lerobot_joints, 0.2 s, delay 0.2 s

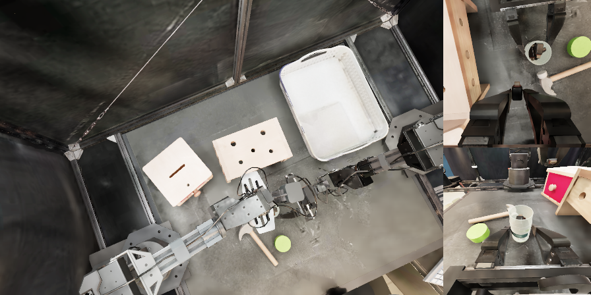R joints 0 31 36 0 -52 0, -6 69 37, -2 97 -25, 100 2 0, 46. L joints 6 -3 19 0 69 15, 42 121 150, -2 -9 -100, -99 12 1, 14. Camera 77 207 1058, 15 -7 -99, -40 -92 0
{"right_j1.pos": -0.1, "right_j2.pos": 31.0, "right_j3.pos": 35.9, "right_j4.pos": -0.5, "right_j5.pos": -52.0, "right_j6.pos": -0.4, "right_grip.pos": 77, "left_j1.pos": 6.0, "left_j2.pos": -2.9, "left_j3.pos": 18.7, "left_j4.pos": 0.2, "left_j5.pos": 69.2, "left_j6.pos": 15.4, "left_grip.pos": 23}

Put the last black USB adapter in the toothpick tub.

{"right_j1.pos": 0.1, "right_j2.pos": 30.8, "right_j3.pos": 36.2, "right_j4.pos": 0.1, "right_j5.pos": -51.3, "right_j6.pos": -0.7, "right_grip.pos": 1, "left_j1.pos": -1.5, "left_j2.pos": 4.8, "left_j3.pos": 16.8, "left_j4.pos": 1.6, "left_j5.pos": 60.5, "left_j6.pos": 1.9, "left_grip.pos": 0}
